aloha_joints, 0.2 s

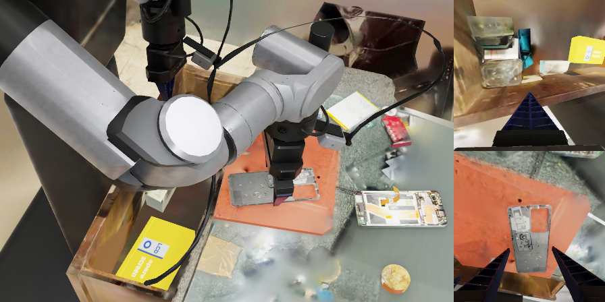R joints -65 -19 66 -79 -58 86 -43, 321 -15 31, 0 -1 -100, 39 -92 1, 86. L joints 43 30 -22 -129 20 59 75, 40 176 -38, 13 -26 -96, -4 -96 26, 0. Camera 412 -604 869, -18 59 -78, 96 29 0
[0.746, 0.522, -0.383, -2.257, 0.355, 1.037, 1.305, 0.00, -1.130, -0.333, 1.160, -1.371, -1.016, 1.502, -0.743, 0.83]

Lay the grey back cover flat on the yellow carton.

[0.746, 0.522, -0.383, -2.257, 0.355, 1.037, 1.306, 0.00, -1.125, -0.327, 1.165, -1.361, -1.013, 1.494, -0.750, 0.83]
